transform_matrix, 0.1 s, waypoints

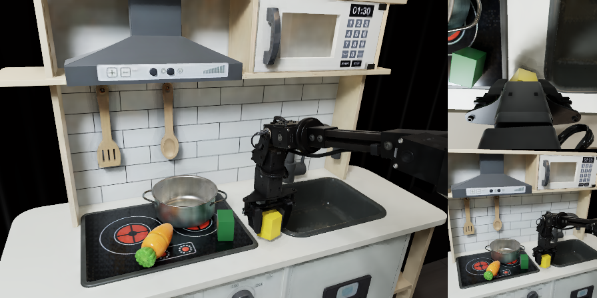R 298 4 28, -1 0 -100, -5 -100 0, 38. Camera -95 293 352, 83 -42 -37, -44 -90 3
matrix: 0.999 -0.048 -0.008 0.298 -0.048 -0.999 0.002 0.004 -0.008 -0.002 -1.000 0.028; gripper: 0.038

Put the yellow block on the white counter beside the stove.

matrix: 0.998 -0.052 -0.020 0.298 -0.053 -0.999 -0.005 0.000 -0.020 0.006 -1.000 0.021; gripper: 0.000
